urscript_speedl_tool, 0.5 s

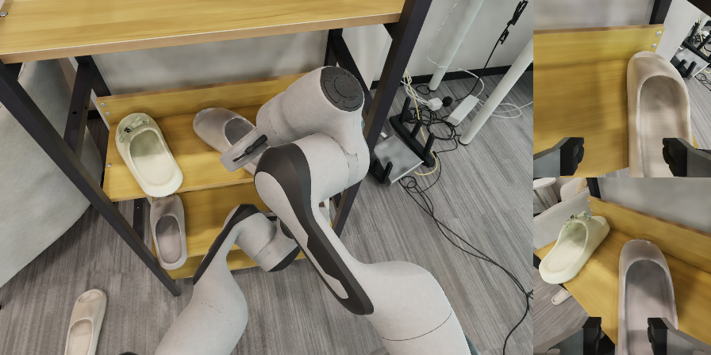R -31 538 452, -47 81 35, 65 5 76, 39. L 83 915 477, 6 86 51, 100 -5 -4, 65. Camera 1328, 0 83 56, 100 0 0

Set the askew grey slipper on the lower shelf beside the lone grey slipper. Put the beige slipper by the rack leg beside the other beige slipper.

speedl(in_tool([0.033, 0.000, 0.136, -0.02, 0.02, 0.01]), a=5) # right
rq_move(125) # right
speedl(in_tool([0.041, 0.011, 0.125, -0.02, -0.20, -0.02]), a=5) # left
rq_move(44) # left
